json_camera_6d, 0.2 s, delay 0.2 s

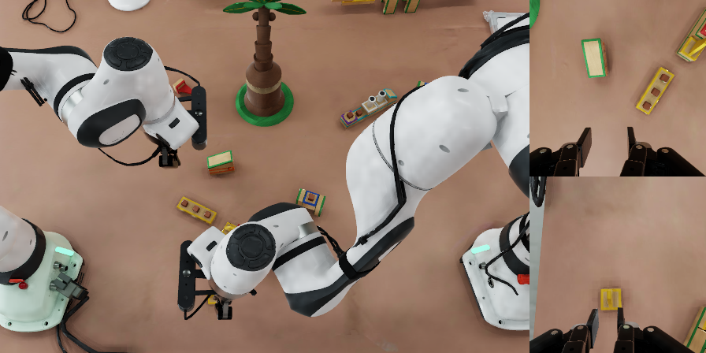R -97 242 949, -24 40 89, -4 -91 40, 25. L -197 -50 988, 2 39 92, 6 92 -39, 42. Camera 1048, -2 -40 -92
{"right": {"position": [-0.097, 0.242, 0.949], "rotation": [-0.971, -0.063, -0.230, -0.036, -0.915, 0.403], "gripper": 0.025}, "left": {"position": [-0.197, -0.050, 0.988], "rotation": [0.998, -0.068, 0.007, 0.065, 0.917, -0.393], "gripper": 0.042}}

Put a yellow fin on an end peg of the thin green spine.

{"right": {"position": [-0.098, 0.244, 0.949], "rotation": [-0.971, -0.064, -0.232, -0.036, -0.916, 0.401], "gripper": 0.025}, "left": {"position": [-0.197, -0.049, 0.989], "rotation": [0.998, -0.069, 0.009, 0.067, 0.916, -0.396], "gripper": 0.042}}
